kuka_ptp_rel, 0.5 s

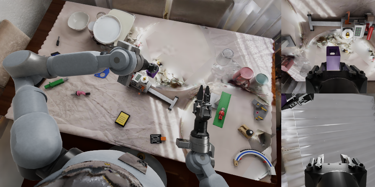R joints -68 39 -17 119 -47 -23 42, 445 -107 360, 82 36 44, -35 -28 89, 49. L joints 11 -34 30 -123 46 -28 72, 495 120 251, 51 -23 -83, 12 97 -20, 34. Camera 100 -12 1011, 31 16 -94, 46 -89 0

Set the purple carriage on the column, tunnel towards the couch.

R: PTP_REL {A1 -1.66, A2 1.01, A3 2.10, A4 0.00, A5 -1.28, A6 1.06, A7 -1.03}
R: GRIP(48.5)
L: PTP_REL {A1 -3.69, A2 -1.08, A3 9.28, A4 1.39, A5 3.29, A6 1.81, A7 3.84}
L: GRIP(0.0)
